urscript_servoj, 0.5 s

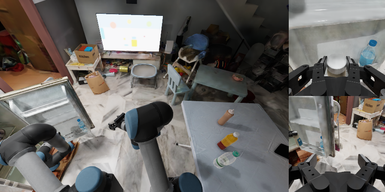R joints -151 -47 125 -227 -67 -13, 433 249 791, 51 72 -47, 82 -57 0, 85. L joints -124 -14 99 -231 -126 20, 378 804 577, 86 24 -45, 28 -96 2, 38. Camera -115 -9 1678, 69 2 -72, 5 -100 3
servoj([-2.6428, -0.8218, 2.1801, -3.9613, -1.1695, -0.2310]) # right
rq_move(0) # right
servoj([-2.1599, -0.2459, 1.7240, -4.0334, -2.1936, 0.3442]) # left
rq_move(140) # left

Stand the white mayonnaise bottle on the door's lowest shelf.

servoj([-2.1859, -0.2264, 1.6427, -3.9909, -2.1747, 0.3219]) # left
rq_move(255) # left
